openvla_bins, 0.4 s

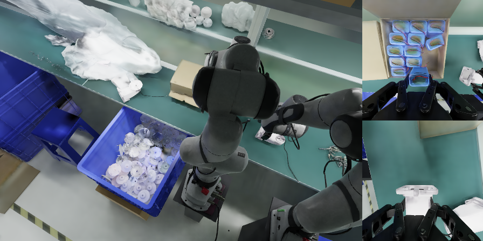R 477 74 1211, -7 45 89, 60 -69 40, 64. L 248 -153 1184, -1 52 85, 90 38 -23, 58. Camera 1528, 0 -51 -86

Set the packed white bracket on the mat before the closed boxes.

130 108 111 128 128 128 69 140 120 108 98 122 98 49
